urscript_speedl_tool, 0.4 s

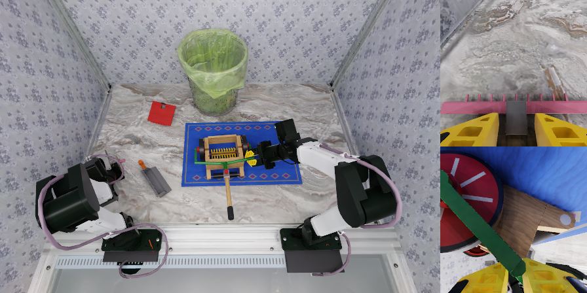R 106 767 389, -73 66 14, 19 40 -90, 10. L -455 837 385, -34 62 70, 90 0 44, 26. Camera 853, -1 87 50, 100 1 0

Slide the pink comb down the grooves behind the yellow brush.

speedl(in_tool([0.000, 0.000, 0.000, 0.00, 0.00, 0.00]), a=5) # right
rq_move(255) # right
speedl(in_tool([0.001, 0.001, 0.000, 0.02, 0.01, 0.01]), a=5) # left
rq_move(255) # left
